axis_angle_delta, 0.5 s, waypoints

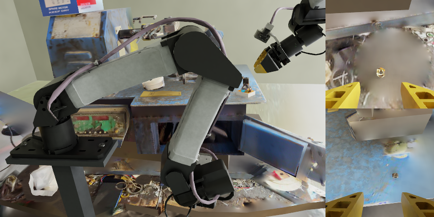R 447 -138 308, 7 81 -58, 100 -10 -1, 39. L 166 44 39, 77 -11 -63, -16 -99 -2, 42. Camera -409 4 545, 90 19 -40, 17 -98 -9

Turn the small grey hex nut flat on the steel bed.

right position: 1.9 0.5 -0.5; rotation: 0.66 0.15 -0.74 3.2; gripper: 3.8
left rotation: -0.34 0.80 -0.49 0.1; gripper: 4.2
